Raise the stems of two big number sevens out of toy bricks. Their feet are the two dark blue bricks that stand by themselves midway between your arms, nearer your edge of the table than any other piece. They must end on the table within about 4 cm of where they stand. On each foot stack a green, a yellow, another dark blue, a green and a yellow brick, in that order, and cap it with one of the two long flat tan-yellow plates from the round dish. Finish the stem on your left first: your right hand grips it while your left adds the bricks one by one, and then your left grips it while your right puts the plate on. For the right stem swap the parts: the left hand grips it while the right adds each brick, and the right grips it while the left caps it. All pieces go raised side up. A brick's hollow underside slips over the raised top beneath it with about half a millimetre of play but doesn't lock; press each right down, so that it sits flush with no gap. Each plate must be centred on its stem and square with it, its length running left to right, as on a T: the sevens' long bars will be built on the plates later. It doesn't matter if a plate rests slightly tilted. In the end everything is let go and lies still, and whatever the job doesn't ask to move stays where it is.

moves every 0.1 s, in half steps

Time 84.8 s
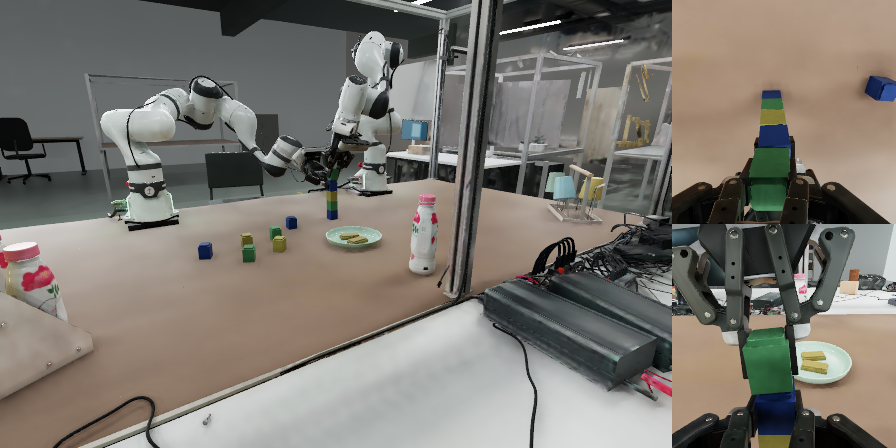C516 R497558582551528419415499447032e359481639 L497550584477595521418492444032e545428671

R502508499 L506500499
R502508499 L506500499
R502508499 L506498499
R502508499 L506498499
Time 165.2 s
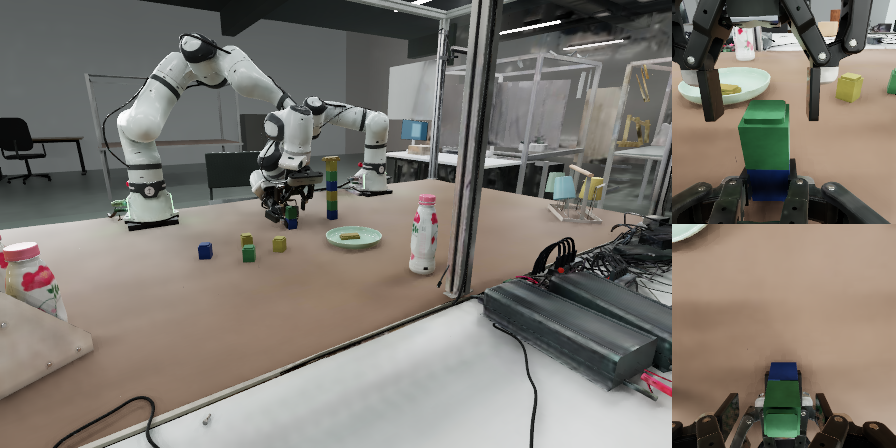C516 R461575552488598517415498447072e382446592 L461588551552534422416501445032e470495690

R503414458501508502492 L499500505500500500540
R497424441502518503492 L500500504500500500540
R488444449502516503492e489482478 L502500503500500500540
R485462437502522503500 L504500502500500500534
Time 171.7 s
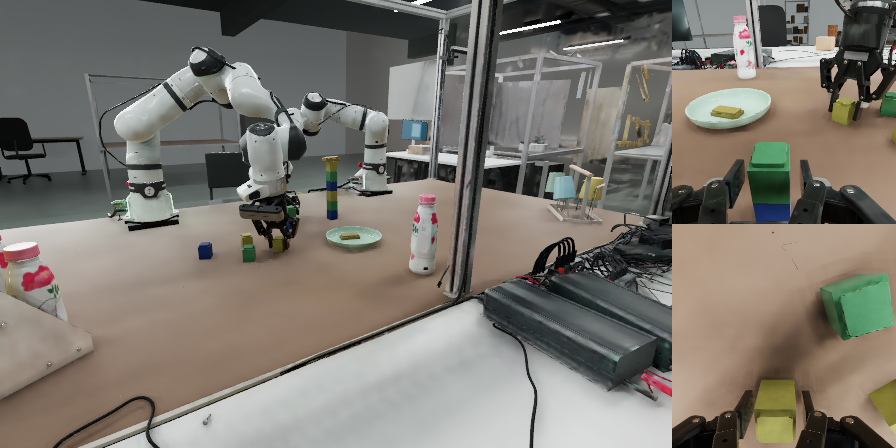C516 R457589498503598521402499521040e399463571 L461577551552530420416502446045e470491694

R499498503500502500460 L500502500498500501460
R498498504500502500468 L500500500498500501464
R498498504500502500468 L500500500498500501469
R498498504500502500468 L500500500498500501469
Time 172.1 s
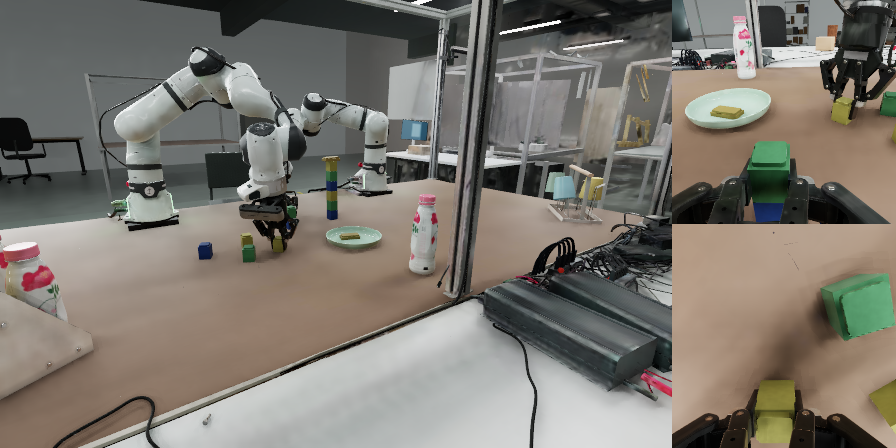C516 R458589498503598520402499521032e399463571 L461577551552530420416502446032e470491694

R498498504 L500500500498500501469
R498498504
R498498504
R498498504
R498498504
R498498504
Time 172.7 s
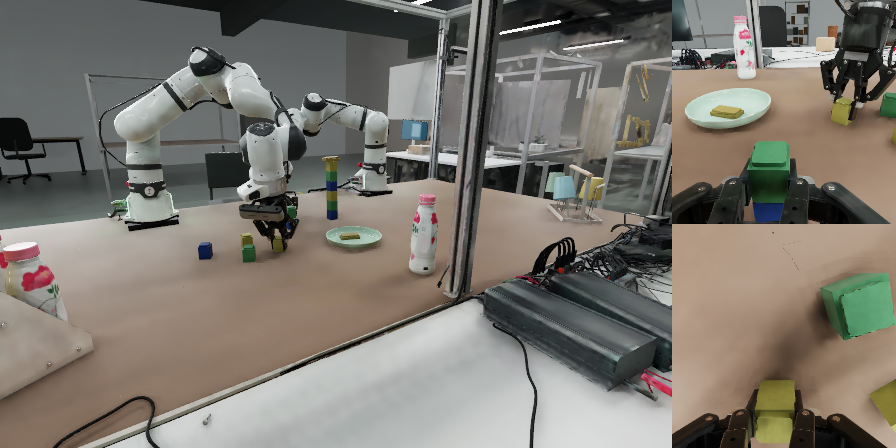C516 R458589498503598520402499521032e399463571 L461577551552530420416502446032e470492694

R498498504
R498498504
R498498504
R498498504
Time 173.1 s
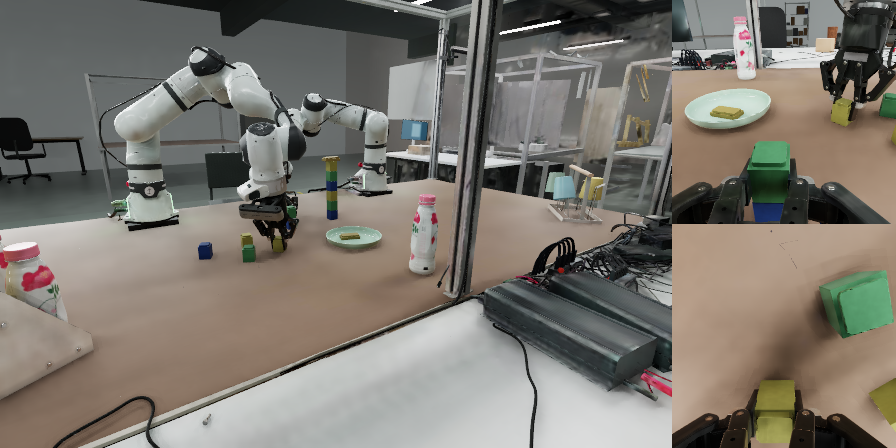C516 R457589498503598520402499522032e399463571 L461577551552529420416502446032e470492694

hold
hold
hold
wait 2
R501468497502494499490 L498504501
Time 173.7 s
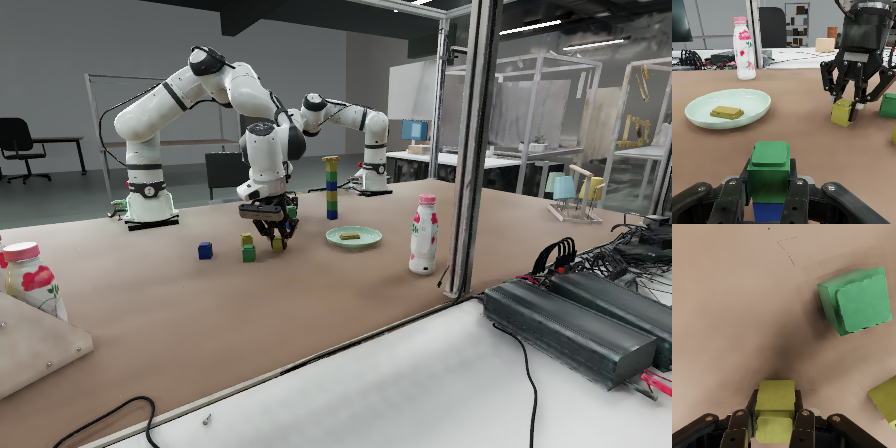C516 R457589499503598520402499522032e398462571 L461577551552529420416502446032e470492694

R501438497502490499490 L498506501
R500412500503486501490 L500508500
R496420505504484500490 L500510500
R492422526507474500490 L500510500
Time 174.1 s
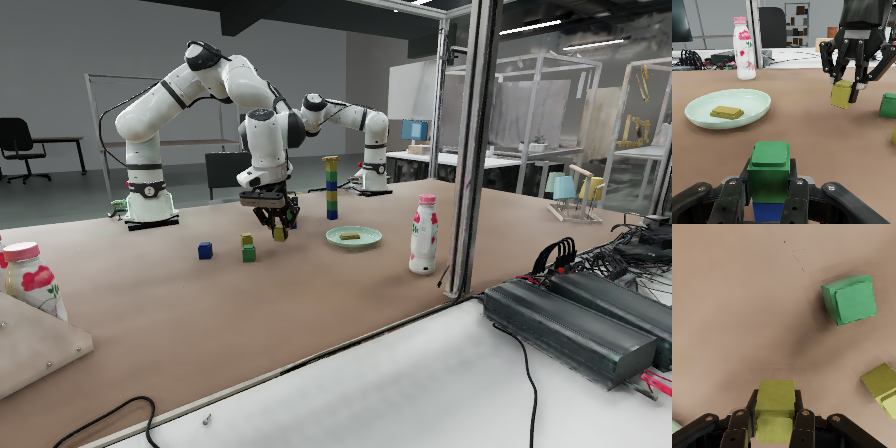C516 R459579498505598520402501518032e396458572 L461577551552529420416502446032e470492694

R489426544507464500490 L500510500
R487436548507462500490 L500510500
R487446564504462500490 L500510500
R485456577504462500490 L500510500
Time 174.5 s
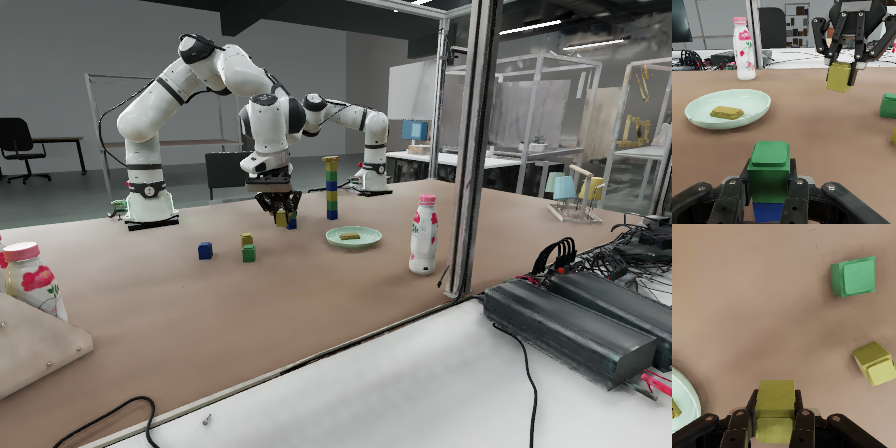C516 R459570506503597523400502504032e391451574 L461577551552529420416502446032e470492694

R483460588504460500490 L500510500
R483470569505468501490 L500510500
R483470569505468501490e471474529 L500510500
R485468568504466500490e470474528 L498508501
